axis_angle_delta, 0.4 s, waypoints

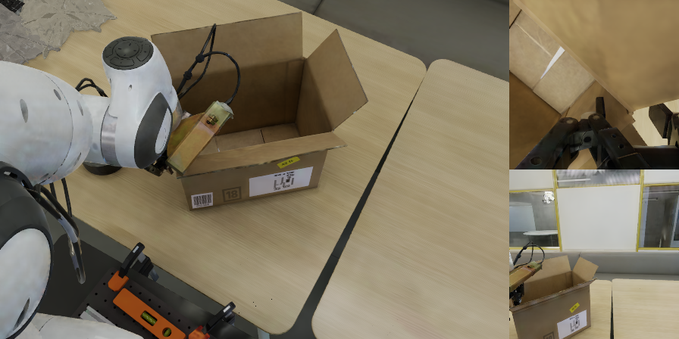R 390 140 257, 8 0 -100, -100 4 -8, 49. Camera 86 -244 1089, 39 25 -88, 54 -84 0

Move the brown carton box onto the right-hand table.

position: 0.3 0.1 -1.6; rotation: -0.40 0.50 -0.77 0.7
